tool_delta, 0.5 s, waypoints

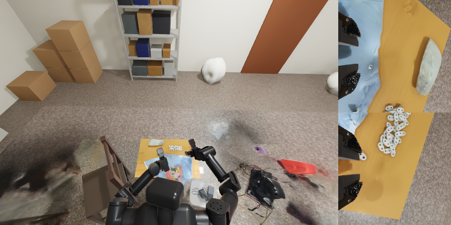R 205 1259 608, -18 84 50, 93 -1 36, 25. L -70 1253 512, -20 86 47, 92 0 40, 32. Camera 1309, 1 75 67, 100 -1 0

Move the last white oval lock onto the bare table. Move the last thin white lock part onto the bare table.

R534299522495496511501 L517389507501498500505
